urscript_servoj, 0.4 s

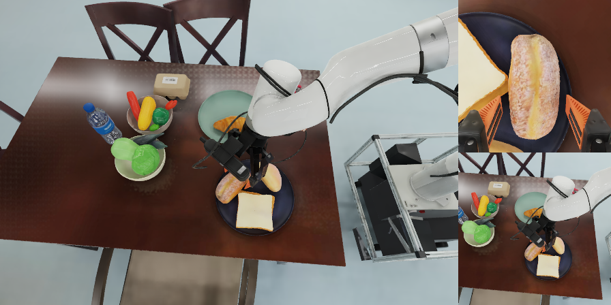R joints -5 -49 -109 18 -50 -59, 810 10 47, 21 22 -95, 71 -71 -1, 83. Camera 851 297 797, -2 -45 -89, -100 5 0
servoj([-0.0840, -0.8625, -1.8970, 0.3187, -0.8645, -1.0307])
rq_move(108)

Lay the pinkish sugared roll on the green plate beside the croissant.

servoj([-0.0813, -0.8761, -1.8953, 0.3219, -0.8507, -1.0339])
rq_move(181)
